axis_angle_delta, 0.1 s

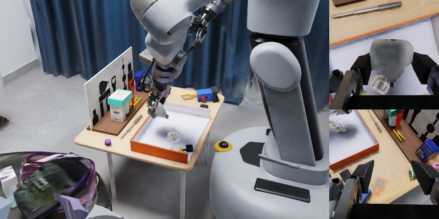R 373 -211 230, 38 58 -72, 86 -50 6, 60. L 372 108 105, 26 -28 -92, -27 -94 21, 55. Camera -54 1102 756, 32 -80 -51, -93 -36 -1

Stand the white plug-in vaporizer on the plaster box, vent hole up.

right position: -0.5 2.6 0.3; rotation: 0.76 0.39 -0.52 8.7; gripper: 6.1
left position: 0.2 -1.9 1.8; rotation: -0.85 -0.06 0.53 9.4; gripper: 1.4
